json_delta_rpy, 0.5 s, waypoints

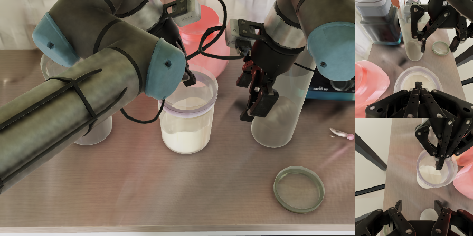R 569 -122 182, 0 27 -96, 100 0 -1, 76. L 625 -21 180, 0 -44 -90, -100 0 -1, 0. Camera 12 0 861, 61 0 -79, -1 -100 -1

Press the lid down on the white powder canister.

{"right": {"position": {"x": 0.6, "y": -0.8, "z": -0.5}, "rotation": {"roll": 0.1, "pitch": -0.2, "yaw": -0.1}}, "left": {"position": {"x": 0.0, "y": 0.0, "z": 8.0}, "rotation": {"roll": 0.6, "pitch": 0.3, "yaw": 0.3}}}
